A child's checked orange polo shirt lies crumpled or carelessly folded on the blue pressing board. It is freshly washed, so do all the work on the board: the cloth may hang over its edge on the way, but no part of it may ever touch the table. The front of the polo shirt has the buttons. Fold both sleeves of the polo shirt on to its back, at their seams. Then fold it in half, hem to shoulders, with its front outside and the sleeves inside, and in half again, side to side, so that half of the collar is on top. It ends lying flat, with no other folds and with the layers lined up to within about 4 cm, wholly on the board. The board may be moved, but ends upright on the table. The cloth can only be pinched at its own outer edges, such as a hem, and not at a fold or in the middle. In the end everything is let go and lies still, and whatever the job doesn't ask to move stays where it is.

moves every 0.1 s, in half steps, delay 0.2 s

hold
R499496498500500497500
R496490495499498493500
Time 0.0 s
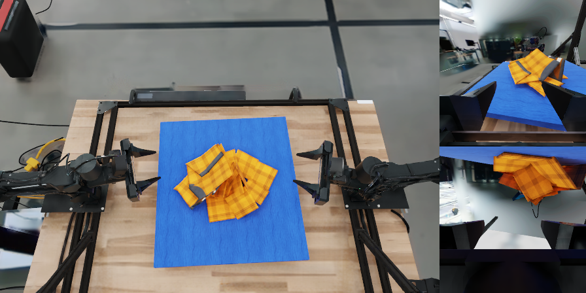C564 R555709332402502521479506402080 L452714336596510525524508403080

R493484495499498490500
R491482492500498487500
R485480489499498483500
R480478486497498481500
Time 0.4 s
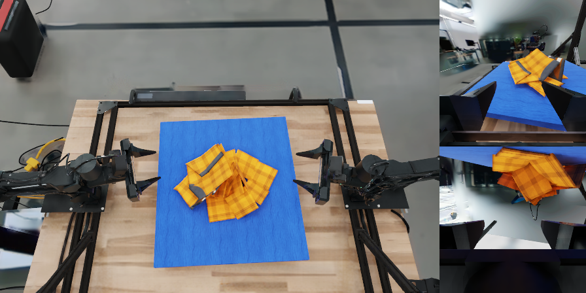C564 R554707331402507520481506402080 L452713336596510525524508403080

R474476485499498480500
R466478482499496477500
R459476477499496474500
R452480475501498473500
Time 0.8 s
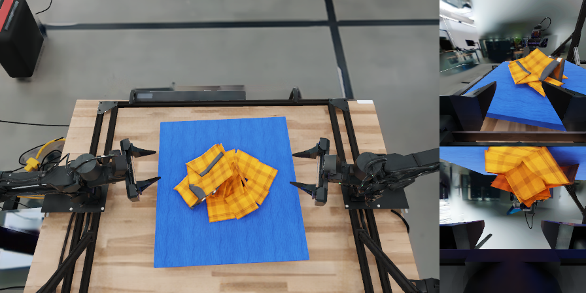C564 R549702328404520518483508402080 L452713336596510525524508403080

R446486470501498473500
R437492467504498473500
R433500462504496473500
R431508459504498473500
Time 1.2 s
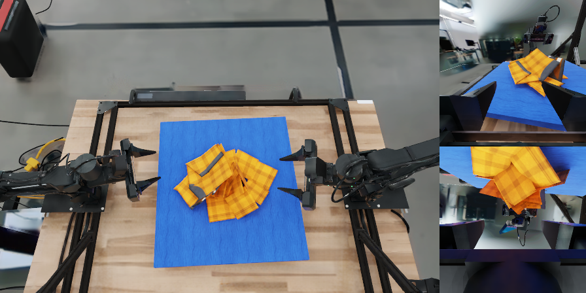C564 R539700322410540516488512401080 L452713336596510525524508403080

R428518456502498472500
R428524456504498473500
R431532456505498475500
R434540454506498476500
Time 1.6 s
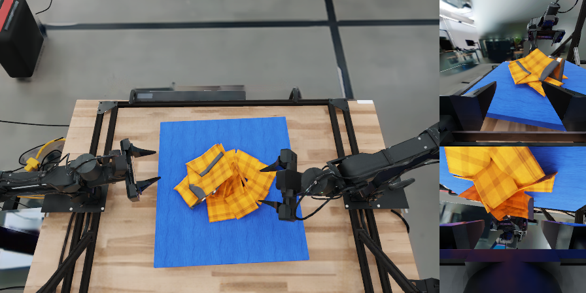C564 R525703314418556516492516402080 L452713336596510525524508403080

R440546454506500476500
R445548457506500479500
R452548459506500482500
R460546466505498485500
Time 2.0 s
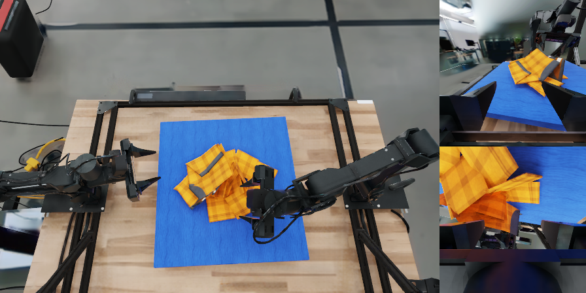C564 R513711305429568518496521402080 L452713336596510525524508403080

R467542470504498486500
R473536478504500489500
R483528483503500492500
R491516489
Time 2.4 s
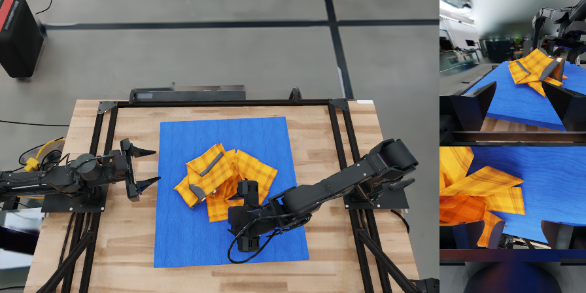C564 R505720298436574520499525403080 L452713336596510525524508403080

R496506495
hold
hold
hold
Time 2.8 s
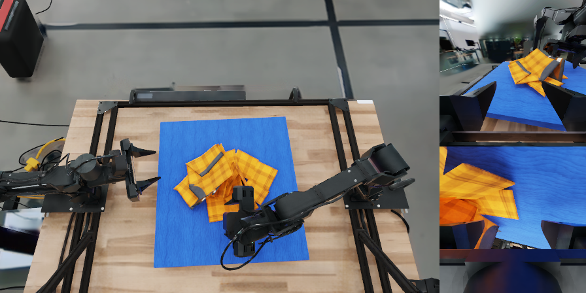C564 R503723296438576520500526403080 L452713336596510525524508403080

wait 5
R500506500502500499486
R497508503502500499486
R494508502500500500491
R496508501
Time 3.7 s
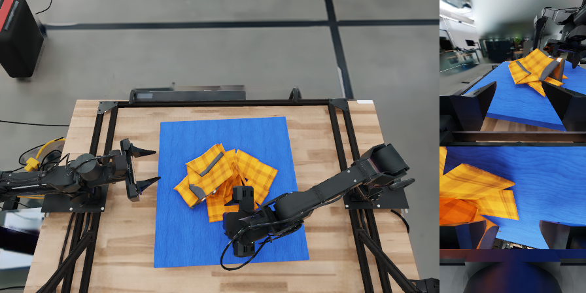C564 R503724296438576521500526404071 L452713336596510525524508403080

R496508501500500500486
R496510501500500500486
R496508501500500500492
R497508500
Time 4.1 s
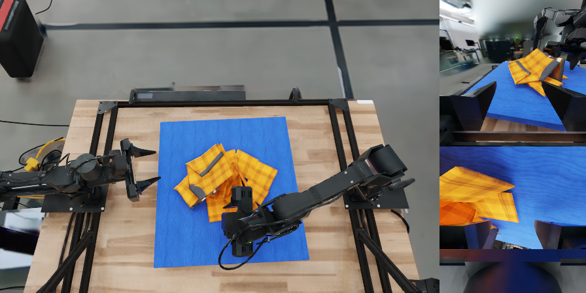C564 R502726297438576521500526404057 L452713336596510525524508403080

R496508501500500500486
R495508504500500500486
R495508504500500500491
R497510503
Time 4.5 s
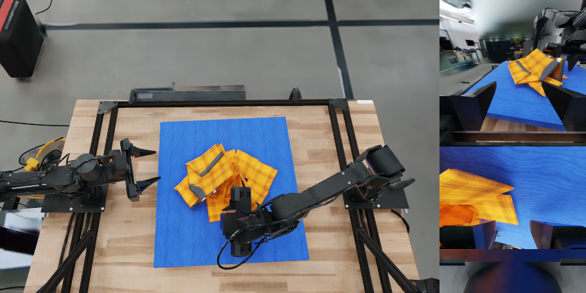C564 R502727297438576521500526404044 L452713336596510525524508403080

R497510500
R499510498
R500510500
R500510500
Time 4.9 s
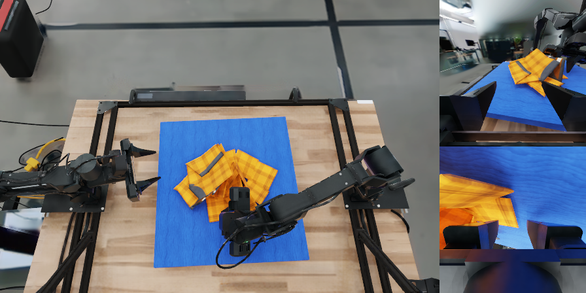C564 R501729297438576521500526404039 L452713336596510525524508403080

R500510500
R500510500
R500512500
R500500500
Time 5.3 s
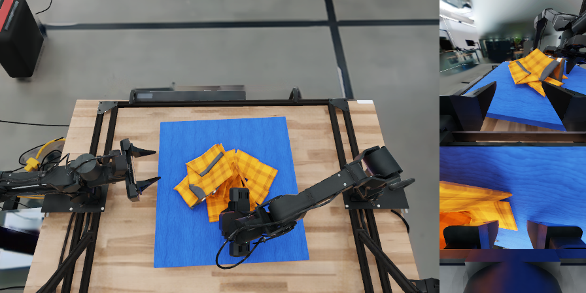C564 R501730297438576521500526403039 L452713336596510525524508403080

R500500500500500500500
hold
R500504500
hold
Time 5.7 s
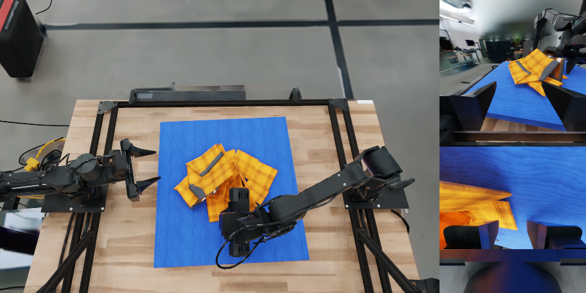C564 R500730297437575521499526403038 L452713336596510525524508403080

R503504500
R500498500
R500494500500500497500
R500496503500500497489
R500498506502500499489
R500500506500500500487
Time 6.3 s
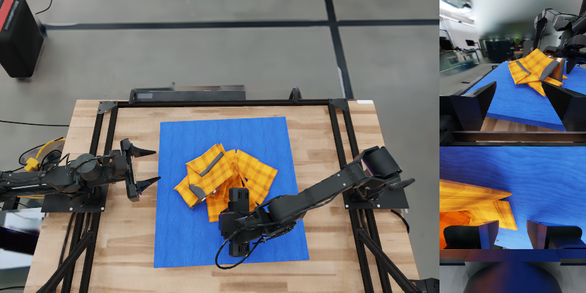C564 R501730297438576521500526403036 L452713336596510525524508403080

R500500506500500500493
R500504503500500500494
R500506500
R500504500
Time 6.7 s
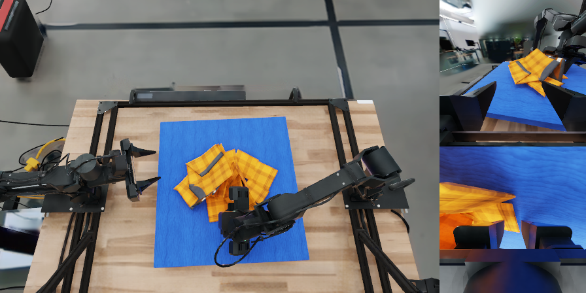C564 R501731298439576521500526404022 L452713336596510525524508403080

hold
hold
R500506500500500500480
R500506497500500500480
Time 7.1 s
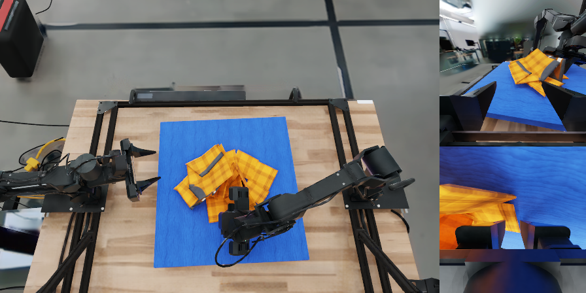C564 R501731298438576521500526403020 L452713336596510525524508403080

R502504499500500500487
R501504502502500499488
R503504500502500499488
R502504499
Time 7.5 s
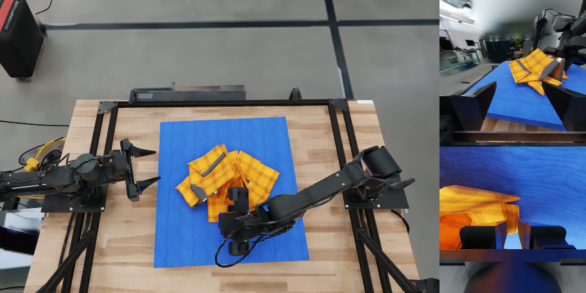C564 R500731298438576521499526403013 L452713336596510525524508403080

hold
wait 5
R505466506486490499490
R511430509473482496490
R516404518466480500490
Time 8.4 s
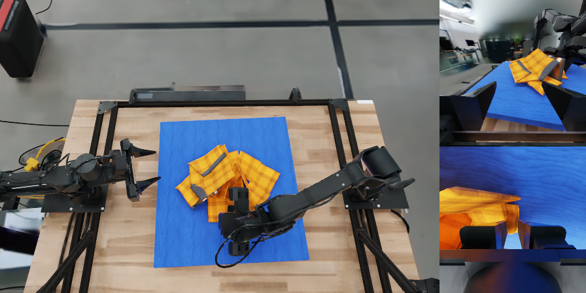C564 R501731298438576520500525403013 L452713336596510525524508403080

R515398524465484506490
R526402536464490507490
R530400548464496510490
R537404558468502514490
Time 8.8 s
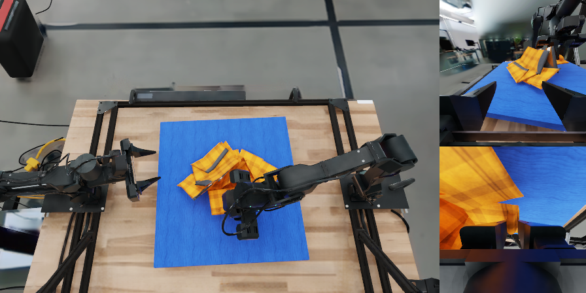C564 R504714302438578495511502401013 L452713336596510525524508403080

R540406563470506517490
R544412567474508519490
R545414572476508521490
R547418573477508522490
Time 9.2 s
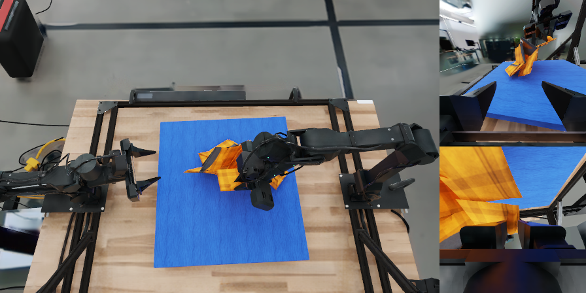C564 R510695314431569480510481402012 L452713336596510525524508403080

R548418572478508524490
R549418573481510524490
R549418573485510523490
R548418572491508523490
